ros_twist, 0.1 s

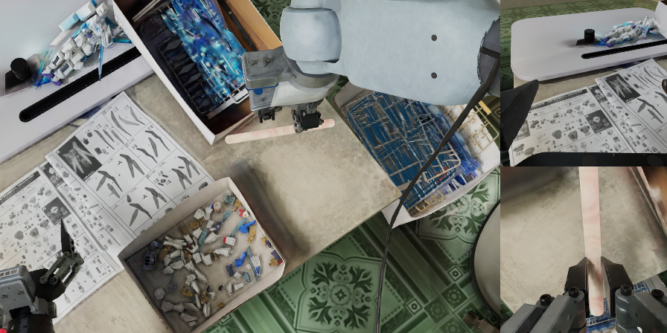R 545 -242 332, 2 0 -100, 97 -25 1, 13. L 540 197 384, 95 -16 -26, -16 -99 2, 101. Camera 220 -14 1245, 30 -13 -94, -40 -92 0

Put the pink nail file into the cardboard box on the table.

right_twist: {linear: {x: 0.079, y: 0.008, z: 0.064}, angular: {x: 0.11, y: -0.15, z: -0.61}}
right_gripper: {position: 0.000}
left_twist: {linear: {x: 0.000, y: 0.000, z: 0.000}, angular: {x: 0.00, y: 0.00, z: 0.00}}
left_gripper: {position: 0.101}
